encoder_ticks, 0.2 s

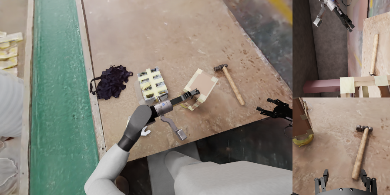R joints -63 29 55 -119 35 18 50, 259 -416 178, 75 34 -57, 41 -91 -1, 71. L joints -15 36 42 -105 53 -33 -2, 360 -78 241, 23 -97 -1, 0 1 -100, 10. Camera 186 164 778, 34 -1 -94, -17 -98 -5
1332,2383,2672,695,2444,2251,2612,71,1880,2455,2526,851,2650,1672,2029,10

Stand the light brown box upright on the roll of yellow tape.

1332,2383,2672,695,2444,2251,2612,71,1885,2451,2531,860,2660,1669,2041,0
